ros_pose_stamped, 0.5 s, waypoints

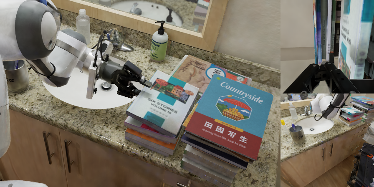R 357 458 138, 85 -51 -15, -13 8 -99, 51. Camera 210 -266 813, 13 72 -68, 99 -10 8
pose: {position: {x: 0.3567, y: 0.4584, z: 0.1378}, orientation: {x: -0.375, y: 0.660, z: -0.567, w: 0.320}}
gripper: {position: 0.0508}

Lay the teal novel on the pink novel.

pose: {position: {x: 0.3420, y: 0.4628, z: 0.1380}, orientation: {x: -0.439, y: 0.760, z: -0.414, w: 0.241}}
gripper: {position: 0.0599}
